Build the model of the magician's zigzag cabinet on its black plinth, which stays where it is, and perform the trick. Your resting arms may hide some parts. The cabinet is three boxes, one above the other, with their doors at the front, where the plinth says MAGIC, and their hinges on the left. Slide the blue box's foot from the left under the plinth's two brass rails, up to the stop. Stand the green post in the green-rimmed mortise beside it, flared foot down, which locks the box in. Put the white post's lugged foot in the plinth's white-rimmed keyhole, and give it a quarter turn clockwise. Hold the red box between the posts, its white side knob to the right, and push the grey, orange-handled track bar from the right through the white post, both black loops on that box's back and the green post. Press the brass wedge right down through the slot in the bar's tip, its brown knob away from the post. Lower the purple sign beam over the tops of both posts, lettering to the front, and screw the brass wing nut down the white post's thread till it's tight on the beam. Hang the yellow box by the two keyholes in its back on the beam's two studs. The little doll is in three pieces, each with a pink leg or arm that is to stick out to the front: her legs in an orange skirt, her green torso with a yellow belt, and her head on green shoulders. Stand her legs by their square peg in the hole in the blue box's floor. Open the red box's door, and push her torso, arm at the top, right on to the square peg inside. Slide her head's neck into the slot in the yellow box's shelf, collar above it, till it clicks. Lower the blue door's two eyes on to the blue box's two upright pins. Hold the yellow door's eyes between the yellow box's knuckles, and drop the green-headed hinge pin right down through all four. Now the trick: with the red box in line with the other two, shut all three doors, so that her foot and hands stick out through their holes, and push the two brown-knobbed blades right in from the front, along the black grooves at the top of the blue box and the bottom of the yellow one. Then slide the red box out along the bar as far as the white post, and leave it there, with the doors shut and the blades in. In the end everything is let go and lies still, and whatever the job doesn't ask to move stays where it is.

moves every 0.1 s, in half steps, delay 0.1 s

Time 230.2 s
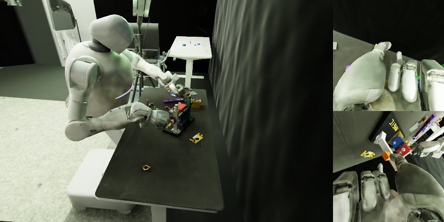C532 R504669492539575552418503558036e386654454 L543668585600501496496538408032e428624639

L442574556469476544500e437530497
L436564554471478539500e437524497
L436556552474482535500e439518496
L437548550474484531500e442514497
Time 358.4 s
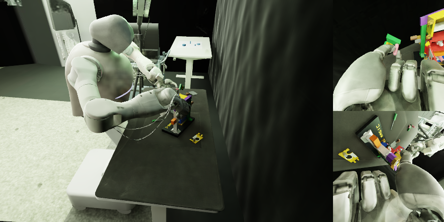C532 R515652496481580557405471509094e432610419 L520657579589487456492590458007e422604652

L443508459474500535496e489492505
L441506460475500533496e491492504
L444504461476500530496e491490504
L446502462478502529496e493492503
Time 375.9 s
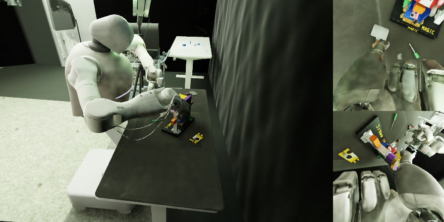C532 R515652496481580557405471509094e432610419 L488682574568566467431539439041e433593651

L397522615514484527500e419456529
L402514584507482525500e422468521
L412508558503482523500e432480514
L432506534501486517500e447488508
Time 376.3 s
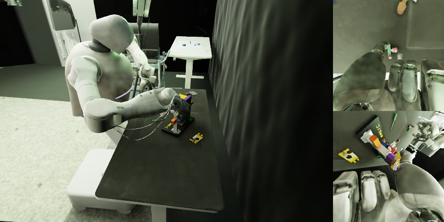C532 R515652496481580557405471509094e432610419 L465687596556581481432531434041e417584656

L459504516500494509500e471494504
L485500505e487498501
hold
hold
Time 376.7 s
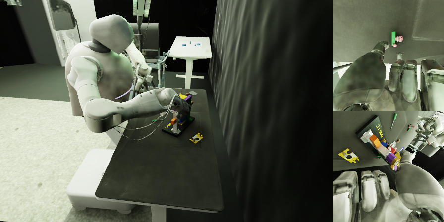C532 R515652496481580557405471509094e432610419 L458687599552584484433528431041e411583657

hold
hold
L504512498498500501485
L507522497498502501485
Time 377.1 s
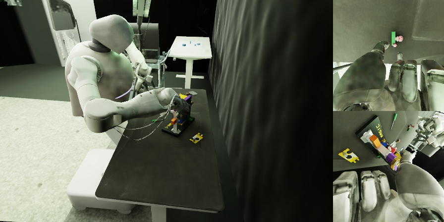C532 R515652496481580557405471509094e432610419 L458688599552584483433527431038e411583657

L507520497500502500495
L507520497
L507520497
L507518497
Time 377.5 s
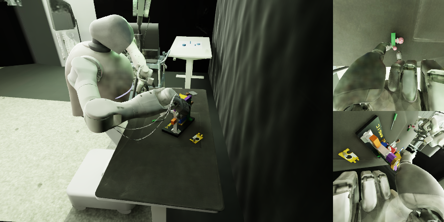C532 R515652496481580557405471509094e432610419 L459692599551584482433527431028e416584657

L505512498
L502504499
hold
L499506503500500500491
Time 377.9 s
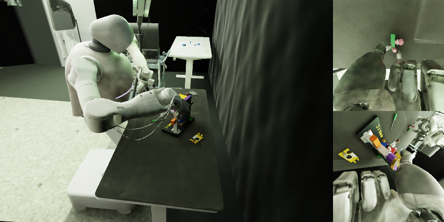C532 R515652496481580557405471509094e432610419 L460694598551584482432527431028e419586656

L499512503500500500491
L501508502500500500478
L500502500500500500481
L500500500500500500494
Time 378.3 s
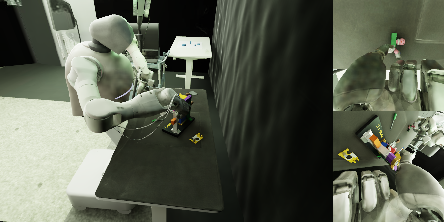C532 R515652496481580557405471509094e432610419 L460695599551584482432527431008e419586656

L500500500500500500494
L500500500500500500494
L500470500
L500440500
L501462502
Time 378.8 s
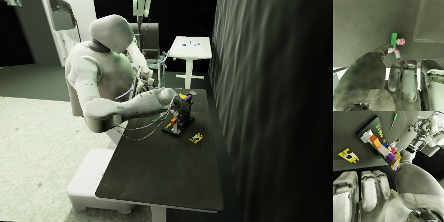C532 R515652496481580557405471509094e432610419 L460691598551584482432526431008e417585657

L501492502
hold
hold
L503500503e500500500
L514500503502502495494e502500499
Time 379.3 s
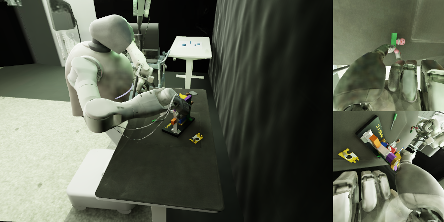C532 R515652496481580557405471509094e432610419 L460688599551584482432527431008e414583657

L528498505503502488494e504502500
L543496508504504483494e506502499
L554492509506506478494e510502498
L567488508508508473494e514504498
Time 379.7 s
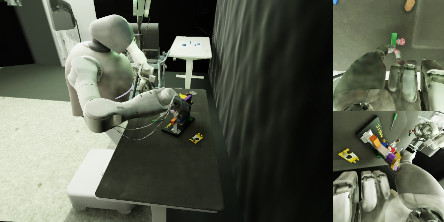C532 R515652496481580557405471509094e432610419 L468687600559579483434535434008e415584657

L579484507509510470494e518504496
L589476503507512466494e518506496
L594468500507514462494e518506496
L600460498508516457494e520506496
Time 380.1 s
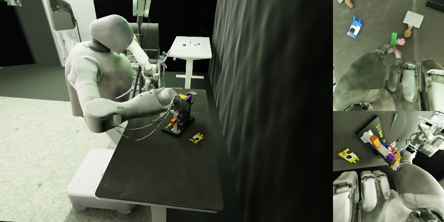C532 R515652496481580557405471509094e432610419 L486682602575563482440555442008e418584656

L605450491507516456494e522506495
L607438484508518453494e525506493
L603430477507522451494e525506493
L600420469507524451494e525506493
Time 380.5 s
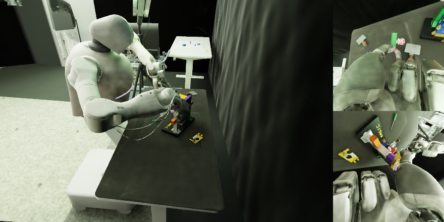C532 R515652496481580557405471509094e432610419 L510670599590535473456577454008e423586655

L593414464509526450494e525508491
L585408459508528448494e525508491
L573406453509530450494e526506491
L564404448510532452494e526506489
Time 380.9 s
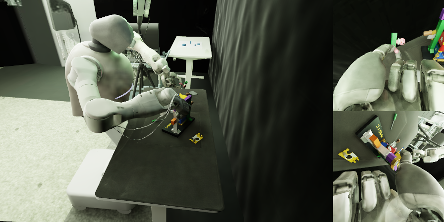C532 R515652496481580557405471509094e432610419 L530649591589502455481592466008e429587653

L555402446510532452494e526508489
L541406443512532453494e526508489
L530412443515532454494e525506487
L522418445516532456494e525506487
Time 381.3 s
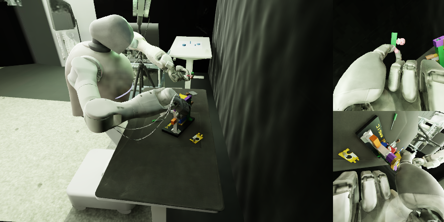C532 R515652496481580557405471509094e432610419 L541627578571477434510597477008e434589651

L515424445517532458494e525508487
L508436448516530462494e523508488
L503444453520528465494e522506486
L501452458521526467494e520506487
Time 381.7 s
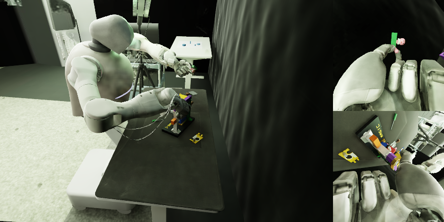C532 R515652496481580557405471509094e432610419 L544611566545469416535592484008e439590648

L499460463519524470494e519506488
L497470469521520473494e517506488
L497476473520518476494e515506489
L499480478519516479494e515504489
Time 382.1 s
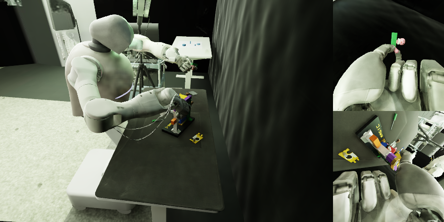C532 R515652496481580557405471509094e432610419 L543602558523476406553584491008e443591646

L499486483518514481494e513504490
L500490485515510485494e511504491
L501494488514508487494e510504493
L501494493511508491494e507502495
